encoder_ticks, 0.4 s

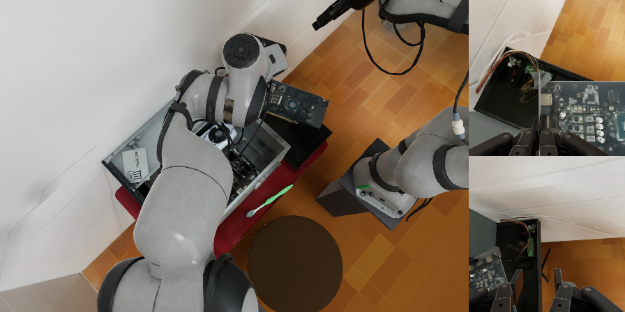R joints 2 -35 -20 -149 7 132 -17, 434 -442 321, 37 19 -91, -2 -98 -22, 42. L joints -14 32 -41 -99 18 141 8, 463 -230 198, 9 -33 -94, -93 -37 4, 3. Camera 211 123 997, 18 -18 -97, -71 -70 0
2074,1645,1815,355,2132,3550,1852,42,1888,2412,1585,925,2256,3648,2136,3

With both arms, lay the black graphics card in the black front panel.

2039,1631,1873,348,2061,3558,1883,42,1830,2561,1591,1042,2326,3603,2315,0
